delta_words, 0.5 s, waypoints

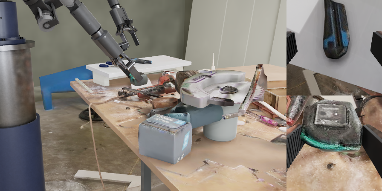R -28 235 1105, 57 77 29, 46 -1 -89, 61. L -50 190 1612, 41 87 -26, -57 2 -82, 74. Camera 348, 0 26 96, 100 0 0

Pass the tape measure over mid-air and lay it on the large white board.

R left 20 up 3 away 78 tipnear 3 ccw 28 tipleft 4 close 41 L left 1 down 3 near 1 tipaway 0 open 1
